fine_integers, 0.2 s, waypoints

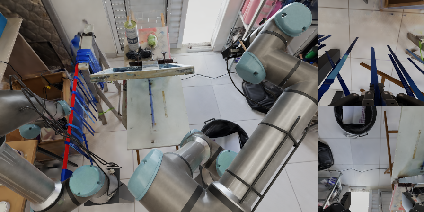R 370 -347 431, 47 0 -88, 1 100 0, 88. L 347 514 -32, 2 -35 -94, 100 5 0, 9. Camera -133 -7 989, 49 -2 -87, -9 -100 -3
37049,-34652,43138,128,26509,-26,8757,34666,51372,-3222,19665,20733,-3584,948

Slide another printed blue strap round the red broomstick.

37050,-34652,43139,128,26509,-26,8760,35258,51363,-8021,18361,21473,-3639,2
